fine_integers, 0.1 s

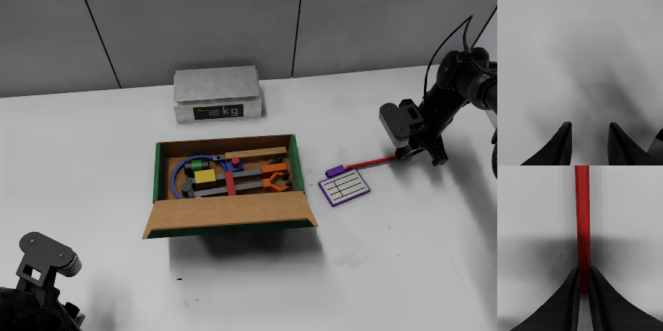R 434 -362 18, -2 17 -98, 99 14 0, 7. L 171 235 72, 19 -12 -97, -51 -86 1, 24. Camera 12 -8 677, 54 -6 -84, -10 -99 0
43434,-36150,1824,-19728,-22695,-1778,653,17100,23461,7212,29471,-8097,3367,2435

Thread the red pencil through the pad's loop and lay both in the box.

43480,-33456,1733,-19701,-22863,-1940,0,17102,23454,7218,29464,-8092,3394,2474
